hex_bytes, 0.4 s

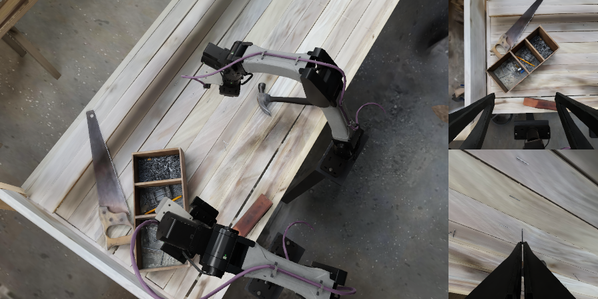R 9 1087 520, -10 99 6, 11 -5 99, 2. L -104 855 50, -40 88 27, 55 0 83, 90. Camera 1169, 0 96 27, 100 0 0

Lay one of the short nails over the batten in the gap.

7B0A1A8117E67E2B97FFF800800800800800800000
